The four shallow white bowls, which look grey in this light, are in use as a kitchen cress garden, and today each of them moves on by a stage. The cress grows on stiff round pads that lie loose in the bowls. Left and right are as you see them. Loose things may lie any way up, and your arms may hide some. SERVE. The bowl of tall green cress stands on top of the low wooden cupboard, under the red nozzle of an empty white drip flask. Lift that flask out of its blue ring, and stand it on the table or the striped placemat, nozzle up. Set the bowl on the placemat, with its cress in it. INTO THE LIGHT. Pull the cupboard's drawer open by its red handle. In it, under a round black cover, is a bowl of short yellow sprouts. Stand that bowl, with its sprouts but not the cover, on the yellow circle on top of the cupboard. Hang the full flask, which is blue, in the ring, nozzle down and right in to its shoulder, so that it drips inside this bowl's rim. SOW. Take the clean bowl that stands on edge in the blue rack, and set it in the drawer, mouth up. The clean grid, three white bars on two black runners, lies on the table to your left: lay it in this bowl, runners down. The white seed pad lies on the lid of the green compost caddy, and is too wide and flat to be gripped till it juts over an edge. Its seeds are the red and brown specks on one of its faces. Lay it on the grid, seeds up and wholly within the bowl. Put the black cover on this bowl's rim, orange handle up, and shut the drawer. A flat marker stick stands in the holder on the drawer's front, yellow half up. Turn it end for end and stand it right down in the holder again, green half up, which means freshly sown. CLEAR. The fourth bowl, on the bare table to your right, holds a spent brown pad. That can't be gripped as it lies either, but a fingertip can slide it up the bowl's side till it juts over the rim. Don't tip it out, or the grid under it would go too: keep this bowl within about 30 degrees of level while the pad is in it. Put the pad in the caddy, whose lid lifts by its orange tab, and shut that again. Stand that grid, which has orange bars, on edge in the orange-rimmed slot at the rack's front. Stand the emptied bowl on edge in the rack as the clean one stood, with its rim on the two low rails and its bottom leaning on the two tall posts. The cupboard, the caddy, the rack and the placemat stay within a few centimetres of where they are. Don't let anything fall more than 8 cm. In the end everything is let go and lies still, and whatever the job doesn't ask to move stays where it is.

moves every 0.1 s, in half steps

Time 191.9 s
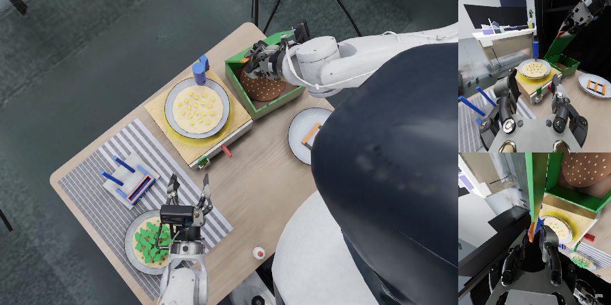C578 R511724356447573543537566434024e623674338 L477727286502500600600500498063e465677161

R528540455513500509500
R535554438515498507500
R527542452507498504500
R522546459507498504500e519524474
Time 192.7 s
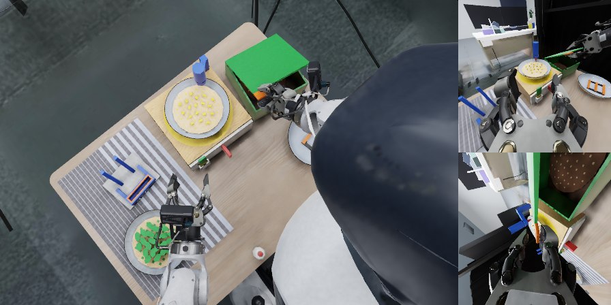C578 R519740342440557556529581449024e630682329 L477727286502500600600500498063e465677161

R512556474513500509500
R520578464515500507500
R513556472507500504500
R508552478506500502500
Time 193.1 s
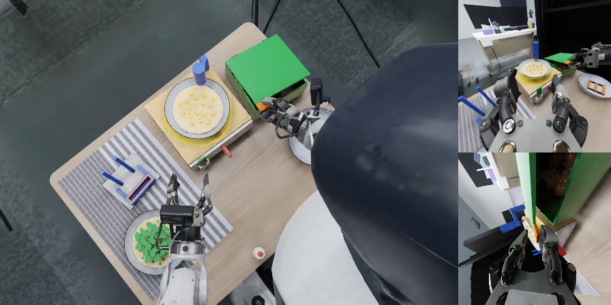C578 R522750338437548561524587457024e629687324 L477727286502500600600500498063e465677161

R502544488510500506500
R505550485509500505500
R503540487507500504500e496526471
R501524490e500518479
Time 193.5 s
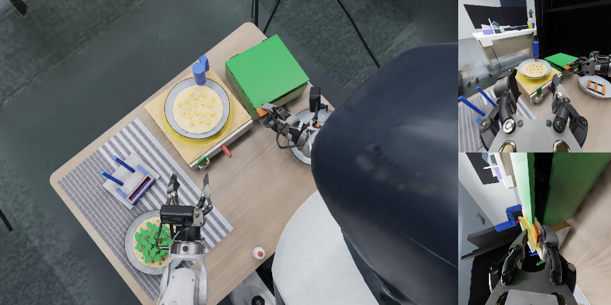C578 R523758336435542564522590463024e627692320 L477727286502500600600500498063e465677161

R501520493503500503500
R500516497
R501520496503500503500
R498516496
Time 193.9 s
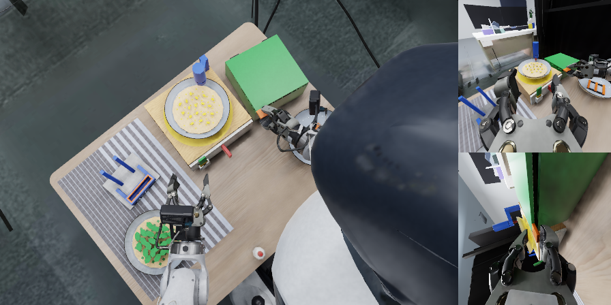C578 R523761336435539565520592465024e627694318 L477727286502500600600500498063e465677161

R498516496503500503500
R498514496
R500516494503500503500
R500510494
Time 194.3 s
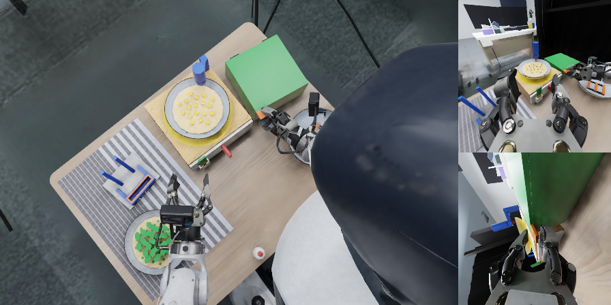C578 R523764336434536566518593468024e625695317 L477727286502500600600500498063e465677161

R500508494
R498502496
hold
hold
hold
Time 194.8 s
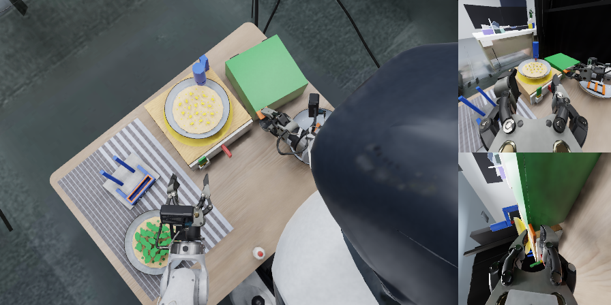C578 R523764336434536566518593468024e625696316 L477727286502500600600500498063e465677161

hold
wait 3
R521490481501498496500
R542480463502496494500
R553482453501494493500
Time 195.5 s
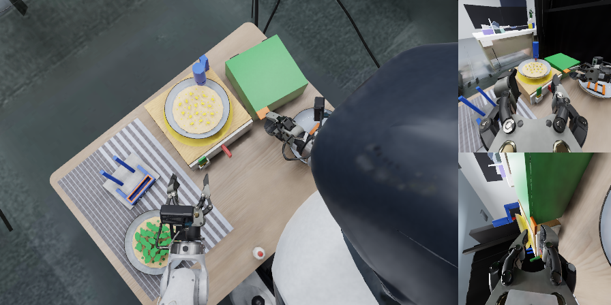C578 R527762331434536565520593469024e629694316 L477727286502500600600500498063e465677161

R550494466506486484540
R544500479508476475540
R539504491511474472540
R534502497512476474540e531462519
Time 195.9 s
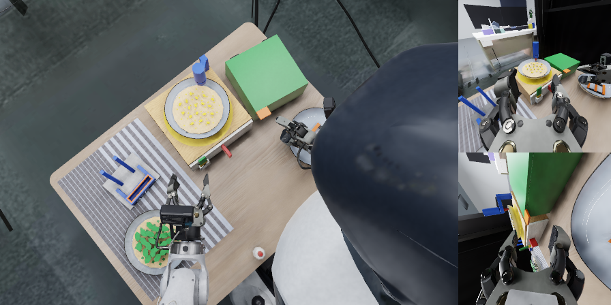C578 R535762326431544557540589479073e635687320 L477727286502500600600500498063e465677161

R531504498512476474531
R532504496511476472517
R532504496511474472505
R530502499512474474500
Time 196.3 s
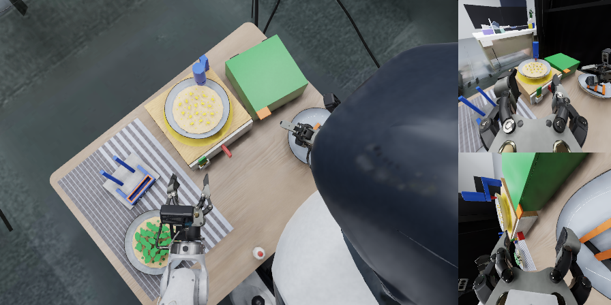C578 R541763324431554548559581494097e640680323 L477727286502500600600500498063e465677161

R531504500512474474500
R530504499512476474500
R531504498512476474500
R529502496512474474500
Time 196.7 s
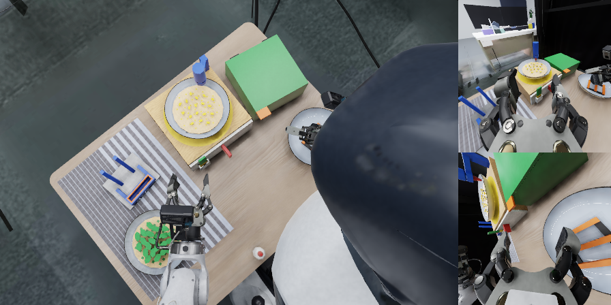C578 R546765323434563540572568513097e642674326 L477727286502500600600500498063e465677161

R530502499512474474500
R530502499512476474500
R530504499512476474500
R531504498511476475500
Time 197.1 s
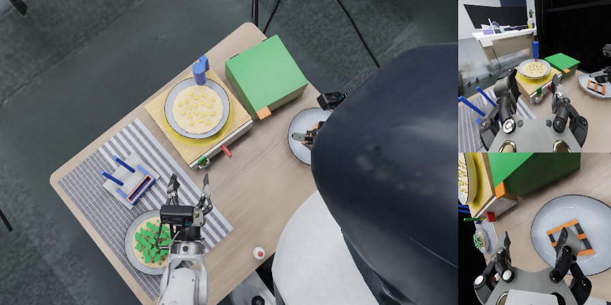C578 R552766321440573533580551532097e644669328 L477727286502500600600500498063e465677161

R530502499511476475500
R531502498511476472500
R528502498512476474500
R528502498512476474500
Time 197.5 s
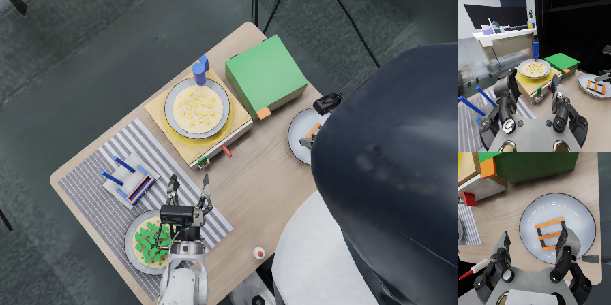C578 R557767320448580530581535548097e645666329 L477727286502500600600500498063e465677161

R528504498511476475500
R528502498511476475500
R527502499511478475500
R520502498508480481500
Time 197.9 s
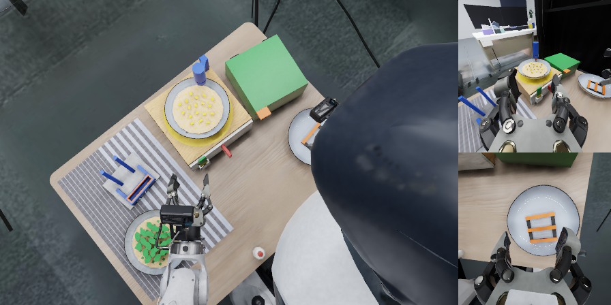C578 R564768319459587528575514565097e644664330 L477727286502500600600500498063e465677161

R514500499507484485500
R510500501503492490500
R508500499502494491500
R511500499506490490500e503502497
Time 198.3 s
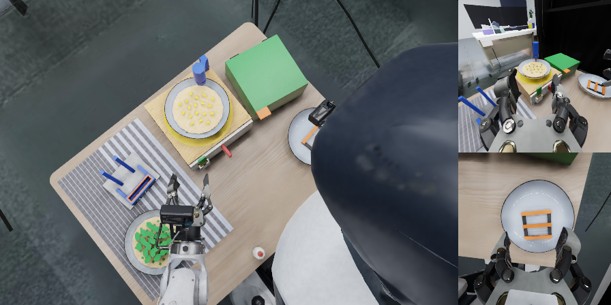C578 R566769318465589528570506571097e644664331 L477727286502500600600500498063e465677161

R511500496505488488500e503504497
R512502495505488488500
R507500498504494493500
hold
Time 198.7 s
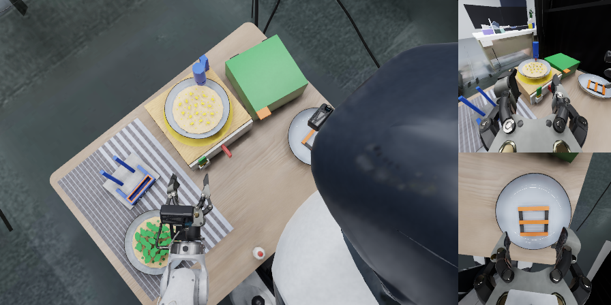C578 R568769318469591528566499575097e644664331 L477727286502500600600500498063e465677161

hold
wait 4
R497522503498498499500
R493540505498498496500
R494546508
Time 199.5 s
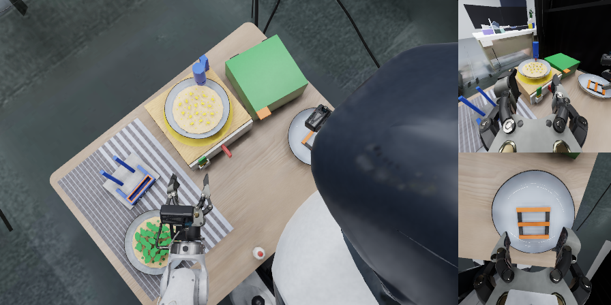C578 R568774318470592527565499576097e641667331 L477727286502500600600500498063e465677161

R493536505
R496528502
R496524502
R496520502
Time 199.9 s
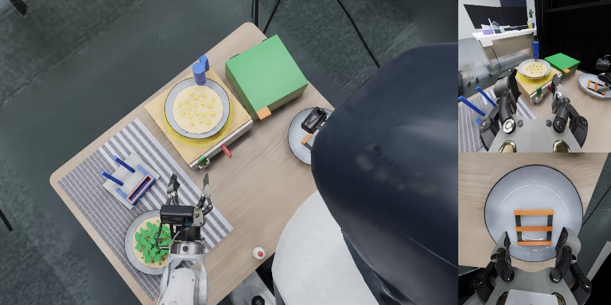C578 R567779319471592527565498576097e639671331 L477727286502500600600500498063e465677161

R497516503
R497516503
R497516503
R499516502
